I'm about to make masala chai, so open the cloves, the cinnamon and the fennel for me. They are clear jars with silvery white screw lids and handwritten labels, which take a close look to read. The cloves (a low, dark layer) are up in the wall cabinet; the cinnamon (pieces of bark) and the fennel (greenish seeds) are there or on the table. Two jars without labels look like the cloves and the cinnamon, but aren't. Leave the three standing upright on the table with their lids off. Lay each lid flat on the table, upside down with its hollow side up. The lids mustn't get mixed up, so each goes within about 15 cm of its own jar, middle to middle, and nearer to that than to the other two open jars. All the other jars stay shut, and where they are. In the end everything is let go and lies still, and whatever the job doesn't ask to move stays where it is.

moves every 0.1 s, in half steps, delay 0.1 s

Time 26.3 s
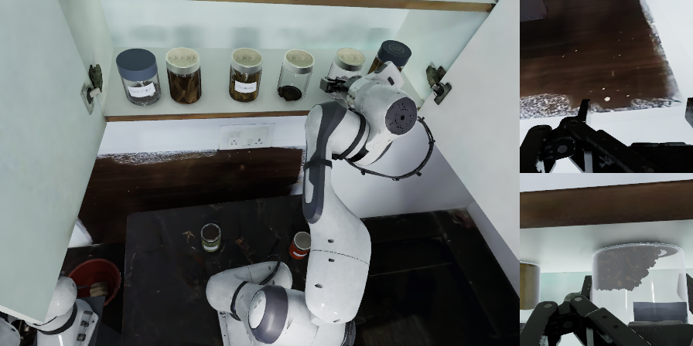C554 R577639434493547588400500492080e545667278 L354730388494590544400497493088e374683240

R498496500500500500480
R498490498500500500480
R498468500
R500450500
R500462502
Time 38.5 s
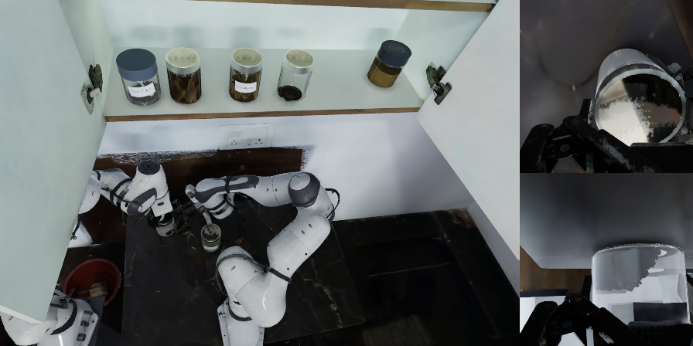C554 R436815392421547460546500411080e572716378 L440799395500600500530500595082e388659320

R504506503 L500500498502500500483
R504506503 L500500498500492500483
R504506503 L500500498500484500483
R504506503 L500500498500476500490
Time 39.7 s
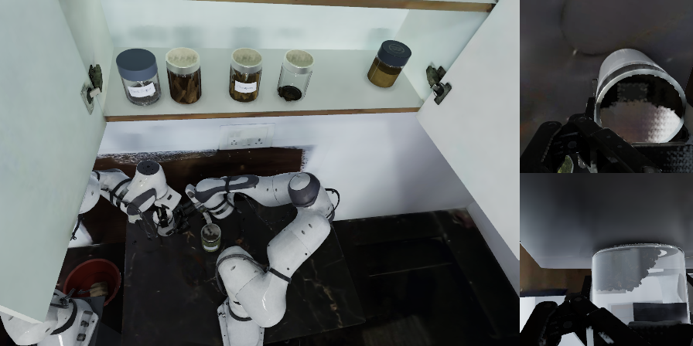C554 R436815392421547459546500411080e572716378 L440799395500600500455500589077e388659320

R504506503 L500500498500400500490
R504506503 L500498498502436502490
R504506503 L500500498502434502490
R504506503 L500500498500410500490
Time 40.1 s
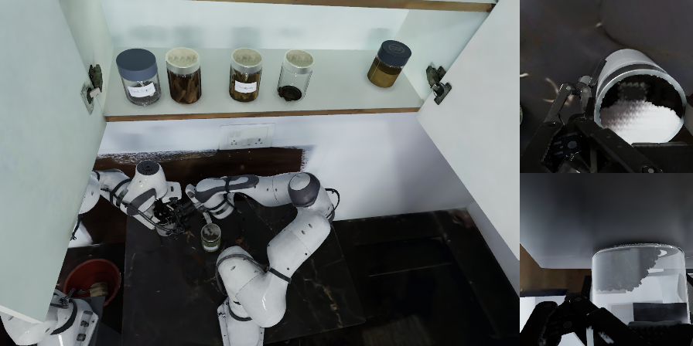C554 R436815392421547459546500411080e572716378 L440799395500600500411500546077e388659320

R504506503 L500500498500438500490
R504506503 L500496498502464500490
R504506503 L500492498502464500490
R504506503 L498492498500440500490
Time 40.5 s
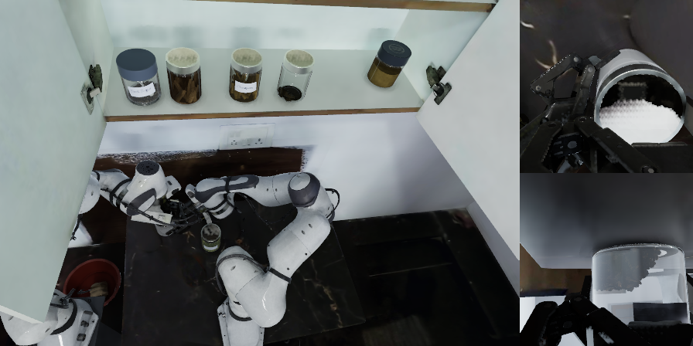C554 R436815392421547460546500411080e572716378 L440798395500600500400500505077e388659320

R504506503 L500496498500420500490
R504506503 L498494498500434502490
R504504503 L498484498500458502490
R504504503 L498484498500480502490
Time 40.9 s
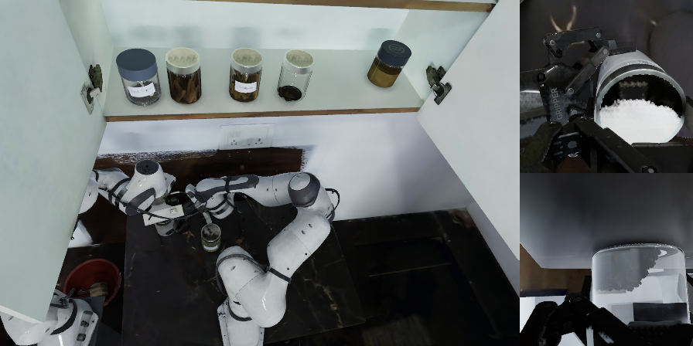C554 R436815393421547460546500411080e572716378 L440797395500600500409500458077e387658319

R504504503 L498488498
R504504503
R504504503
R504504503
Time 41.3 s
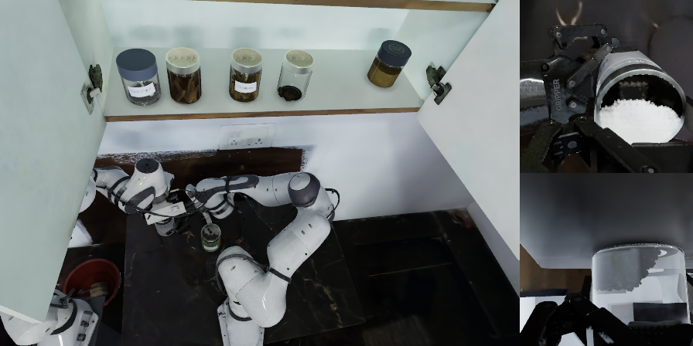C554 R437815393421547460546500411080e572716378 L440795395500600500411500454077e385658319

R504504503
R504504503
R504504503
R504504503
R504504503
R504504503
R504504503
R504504503
R504504503500500500514 L500478498
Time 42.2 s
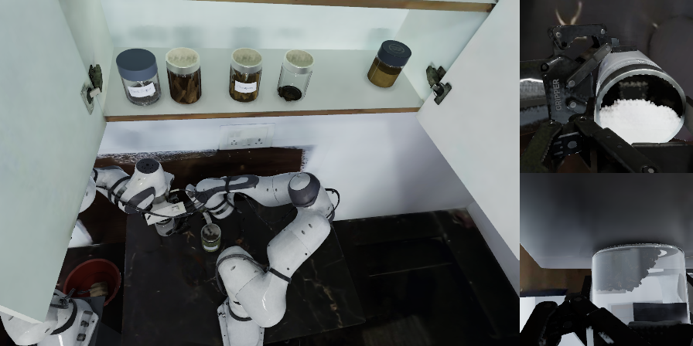C554 R436815392421547459546500411080e572716378 L440795395499600500411500453077e385658318

R505504505500500500507 L500456500
R515498509500500500507 L504446503505504483490
R524488515 L506452509512506468490
R539468521 L503464505513508460490
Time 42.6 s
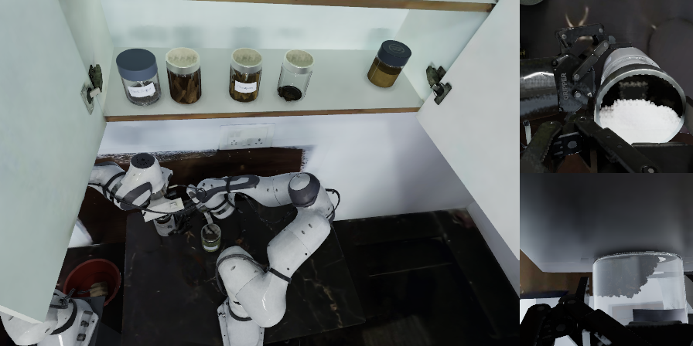C554 R438816393421547460546500411087e573716377 L441786395507600502411507455077e379656313

R554462526 L505462505515508462490
R558458527 L510458510513508462490
R554460526 L508460512513508462490
R534448516499504506500 L508462512513508460490
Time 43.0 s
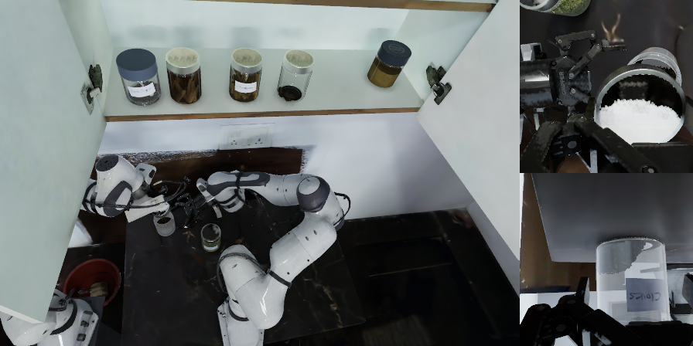C554 R448810399421547460545500411087e579711370 L442778396534594510414535462077e367656307

R517436507496510513500 L510462512513508460490
R506428499495514517500 L508468514513506462490
R510428502494514519500 L507466516513506462490
R509428504497514518500 L507470516513508462490
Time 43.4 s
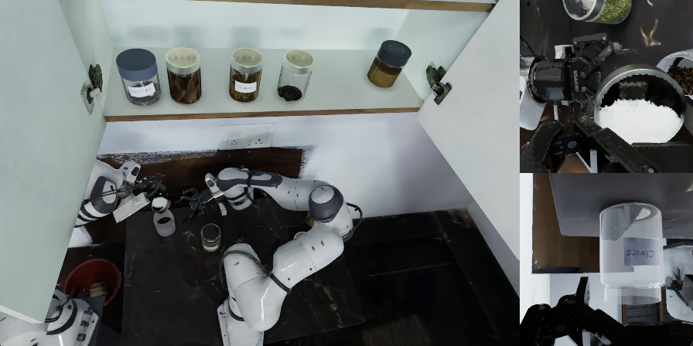C554 R452798401415539465539501408087e586711362 L444771397559580514426560471077e352659308

R509428504497512518500 L505474515511508459490
R510428502497514518500 L507476518511506461490
R509428504495514517500 L507476520513506462490
R510430502495514517500 L507478520513506464490
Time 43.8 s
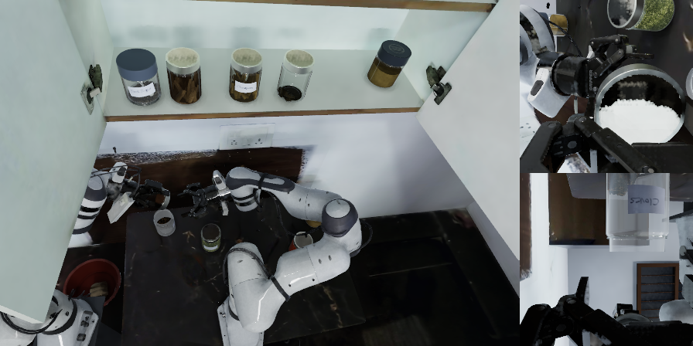C554 R454785402408527472529502404087e594714352 L446765398580558514445581480077e333668316

R509430504497512518500e532532445 L505478519511506461490e418574546
R508430503497514518500e530534447 L505478519511506461490e428578540
R510430502495514515500 L504480521513504464490
R508456499497508508500 L501490516508502479490
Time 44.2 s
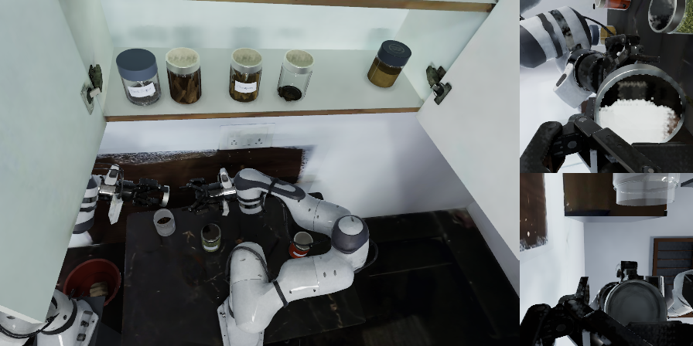C554 R455772403403514481520502402087e600720342 L448761400594532512469594489077e317682324

R506462501499506508500 L499492514507500483490
R503462505498506510500 L499486516509502483490
R506454503498508512500 L499486518508502477490
R509470498499506506500 L497496516506500487490
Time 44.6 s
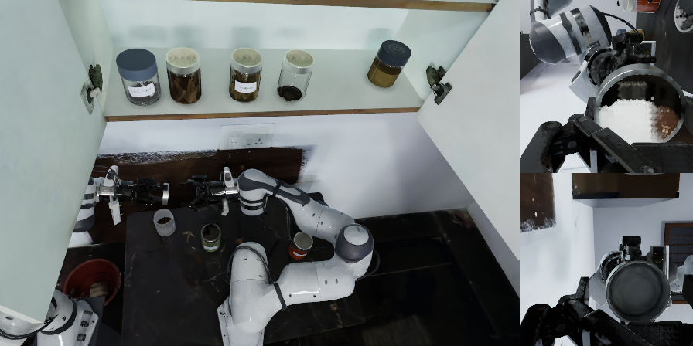C554 R456764404401507485515501401087e603723337 L450758401598517511484599494077e310693328

R506476499499504504500 L497496514506500491490
R502476500499504504500 L497492514505500493490
R504474503499504506500 L495492515504500491490
R506478499499504506500 L493496515503498492490
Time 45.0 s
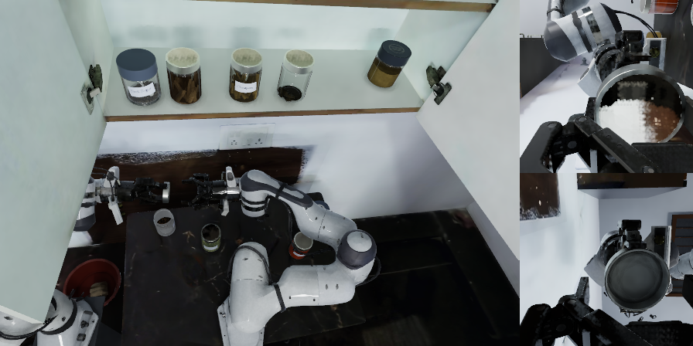C554 R457760404401504488512500401087e604725333 L450757401599508509493600497077e307699331

R506480499499504504500 L496496513505498493490
R504480501501504504500 L496496513505500493490
R502478500 L496496513503500492490
R502482500499502504500 L494498513
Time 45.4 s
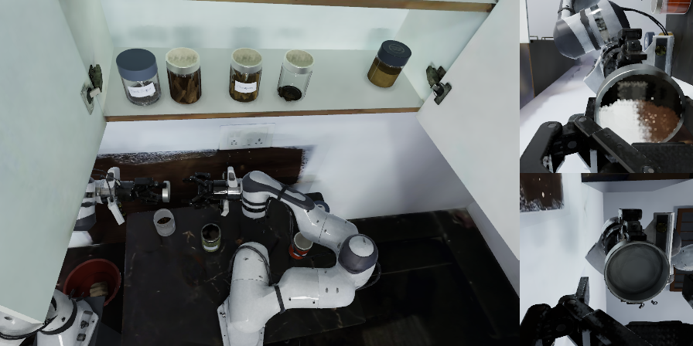C554 R457757404400501491509500400087e604726331 L451755402600501508499600499077e305703332

R502490500 L494500511
R502494498 L494500511
R502496498 L494502511
R504496499 L494502511
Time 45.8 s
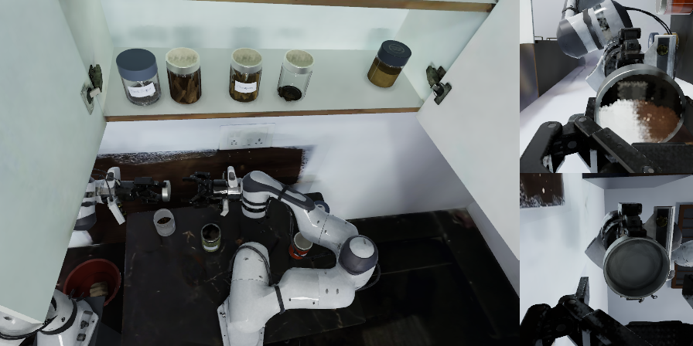C554 R457756404400500492508499400087e605727330 L451755402600500508501600499077e305704332

R504496501 L494502511
R504494499 L494502511
R502494498 L494502511
R502494498 L497500508
R502494498 L497500504
R502494498
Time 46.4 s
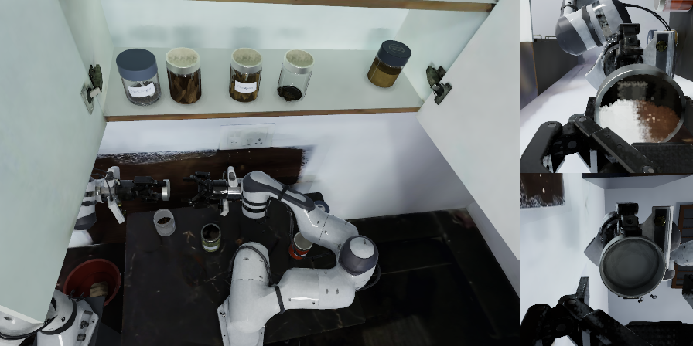C554 R458756404400500492508499400087e605727330 L450755403600500509500600499077e305704332

R502494498
R502496500
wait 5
R476498498
R450498493
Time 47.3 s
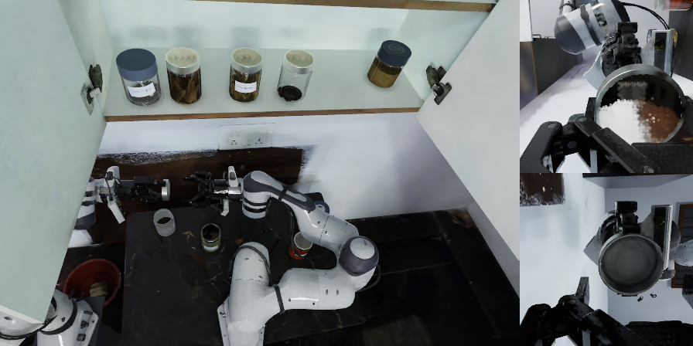C554 R457755404400500492508500400087e604727331 L450755403600500509500600499077e305704332

R432502494
R434502496
R455500500
R471500501
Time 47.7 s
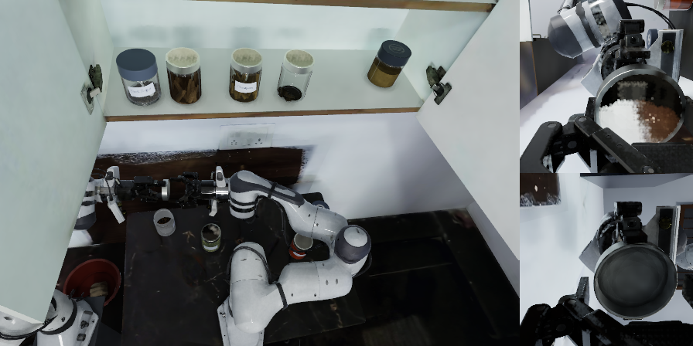C554 R445755402400500491509499400087e602730341 L450755403600500509500600499077e305704332

R487500502e493490517
R492500501e494484511
R496502499500500498472
R498502500500500498472
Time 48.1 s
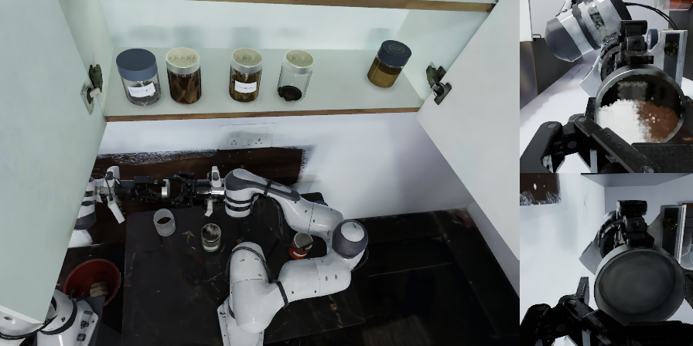C554 R442755402400499492508500400086e601730345 L450755403600500509500600499077e305704332

R502502502500500500474
R502502502500500500482
R502502502500500500483 L500500498500500500514
R502502502500500500483e498486502 L500500498500500500511
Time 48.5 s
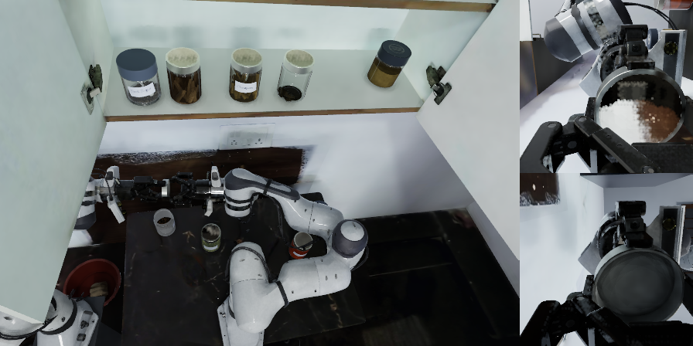C554 R442755402400500491509500400077e600729345 L450755403600500509500600499077e305704332

R504502501e498482500 L490500498500500500511
R504502499 L480500498
R518500499 L456500494
R532500502 L441500491
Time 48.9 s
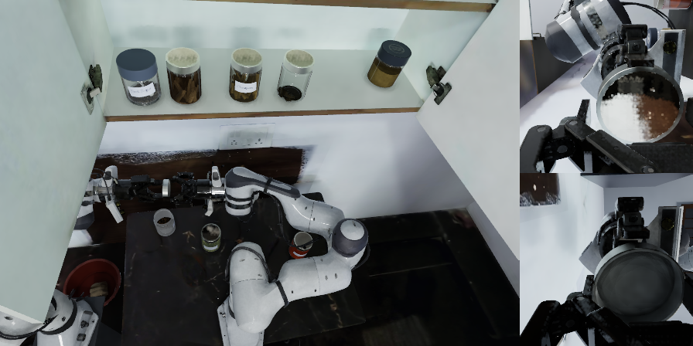C554 R443755402400500491509500400077e600726345 L447755403600501509499600499088e305702329

R535516498495500483490 L443500490500502512500
R522532492490498468490 L455500488500502524500
R507540485487498459490 L468498486498502534500
R506536489487500461490 L463498489496500532500
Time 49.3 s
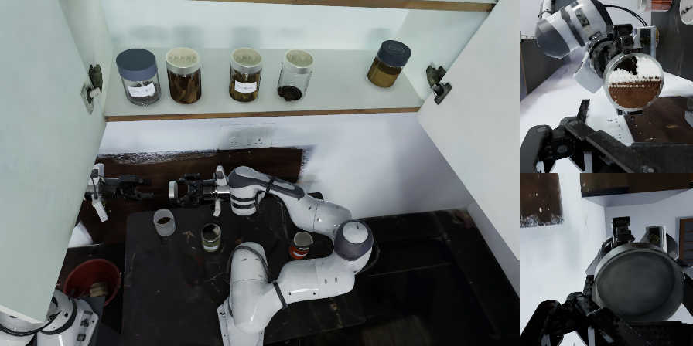C554 R448759402401513491508494401077e599714340 L437755402599512509488599499088e308692317

R511536486486502463490 L455498488497500530500
R511534482486502463490 L458498486497500530500
R510534479484502463490 L460498487497500530500
R510534477484504465490 L459498489499500530500
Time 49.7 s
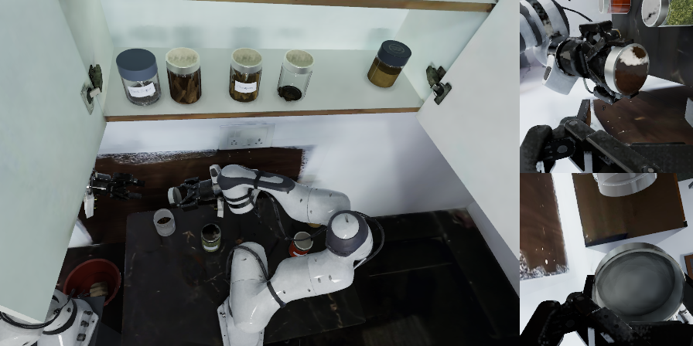C554 R450767399409541489503480402077e588691338 L428755400593537509463593496088e319676303

R511534474486504463490 L457498490499502530500
R511534472486506463490 L459498489496500532500
R512534470484506463490 L459498489496500532500
R510534469486506463490 L459498490498500532500
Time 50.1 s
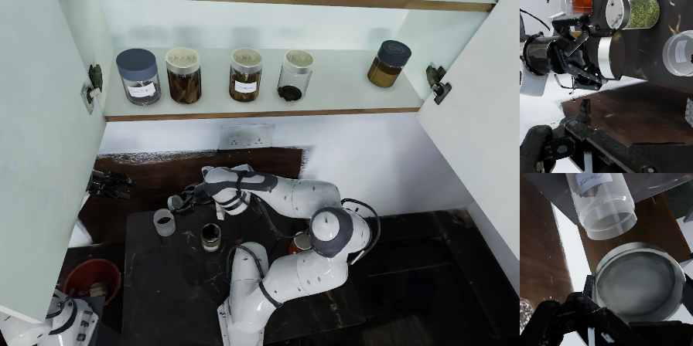C554 R452774394420559487494471404077e576677334 L421755398584554508446584495088e328669293

R512536466488508463490 L457498488496500532500
R513538464488510463490 L457496490496500532500
R515540462488510463490 L457496492499500530500
R515540462491510462490 L457496492499500530500
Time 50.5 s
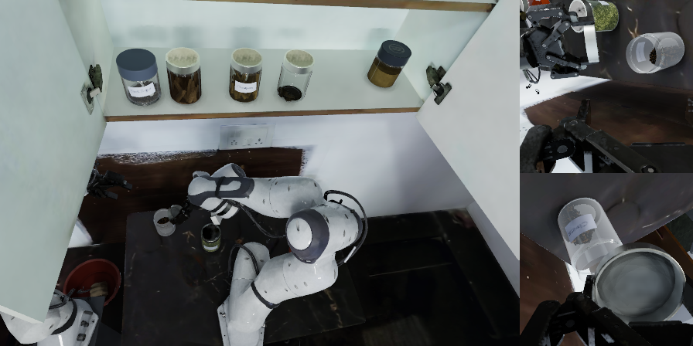C554 R454781387437576485481466408077e561665329 L412755396569572506429570493088e337666285

R515544462495510460490 L457498492498500532500
R515546460497512461490 L457496492498500532500
R515552464499514461490 L456496494496500532500
R510554465501516462490 L457496492497500530500
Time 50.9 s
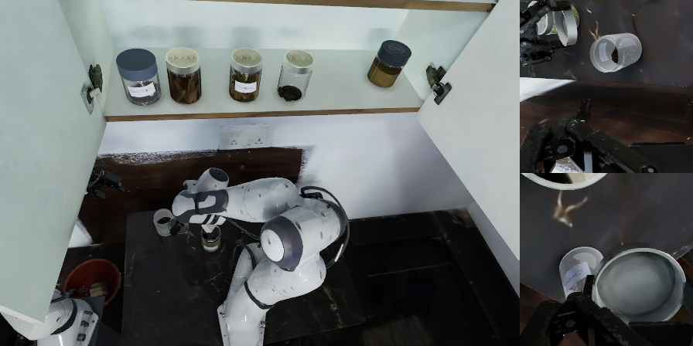C554 R457790379459590485464469412077e546659324 L404755394552585505415552492088e343664279

R503560470505518462490 L456494494498500532500
R499562473509518463490 L457494492498500532500
R491564480510518465490 L457494492498500532500
R484562485512520468490 L456494494499500530500
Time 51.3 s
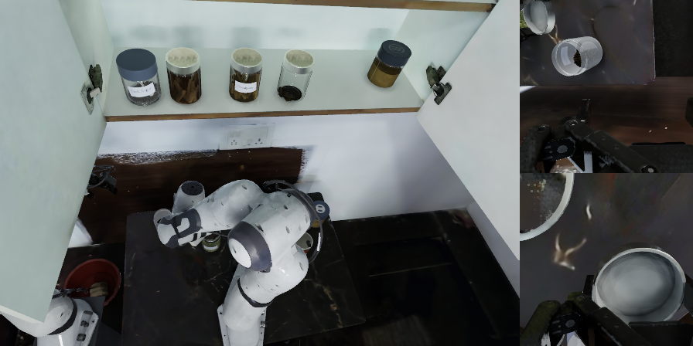C554 R457802373482598492447483417077e529656324 L396755392531595502405531492088e349663277

R489536496508512481490 L472496497501500518500
R492534499506506489490 L478496498499500516500
R496534501503508492490 L474496497499500518500
R491546496506508489490 L472494497498500520500
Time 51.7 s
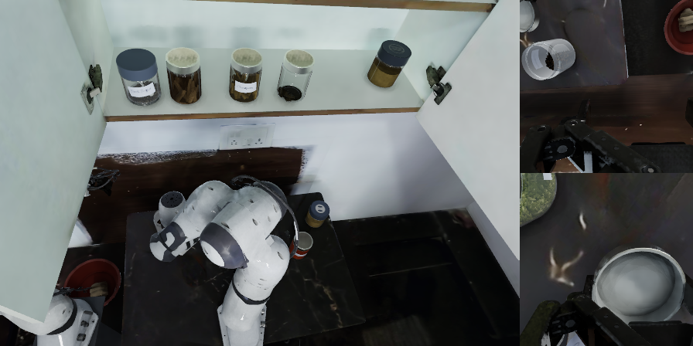C554 R455811371495600497439495421077e514657326 L390755391517599501402517491088e352663276

R490530498503504492490 L484494499500500510500
R498518500 L486498499501500508500
R502516500500502498490 L486498501501500508500
R500524498 L486496499500500510500
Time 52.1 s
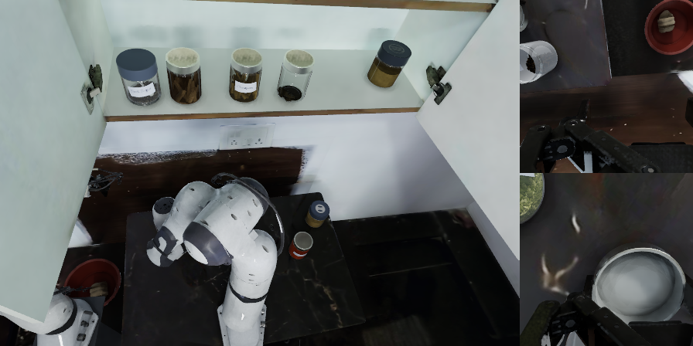C554 R453816371499600499436499423077e505659328 L387755390508600500401508491088e354662276

R498522500 L487496502501500508500
R500516500 L487496502501500506500
R500514500 L489496502501500506500
R500516500 L490496500501500506500
